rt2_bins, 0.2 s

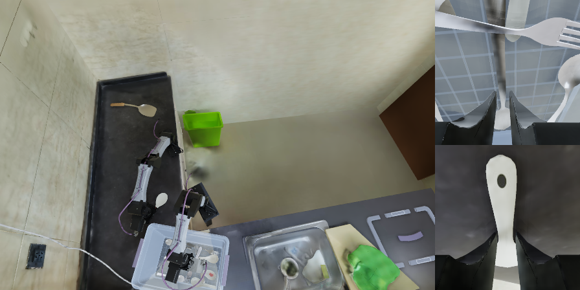R 264 135 4, -5 -5 -100, 51 -86 2, 21. L 251 459 17, -2 16 -99, 66 74 10, 15. Camera 81 564 1363, -23 -40 -89, -87 49 0

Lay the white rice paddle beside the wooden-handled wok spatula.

0 128 128 128 128 127 129 255 128 128 128 128 128 128 255
